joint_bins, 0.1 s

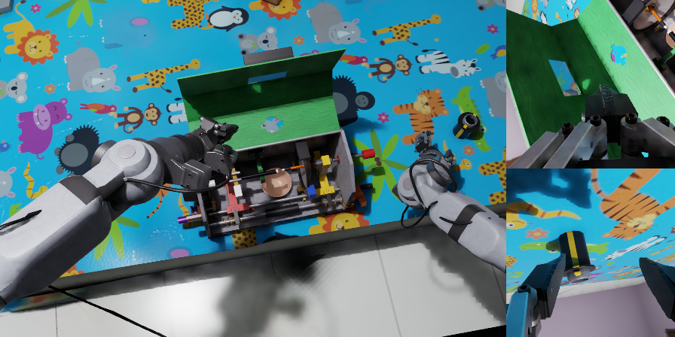R joints -29 44 -34 70 -73 -22 -50, 583 -478 309, 59 -51 -63, 77 60 23, 67. L joints -33 -37 77 -105 -10 6 27, 564 42 621, 49 -57 -66, -58 36 -73, 0. Camera 105 84 1605, 35 -6 -93, -17 -99 0

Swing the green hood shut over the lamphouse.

131 134 124 116 120 128 124 172 125 122 122 136 128 126 139 0
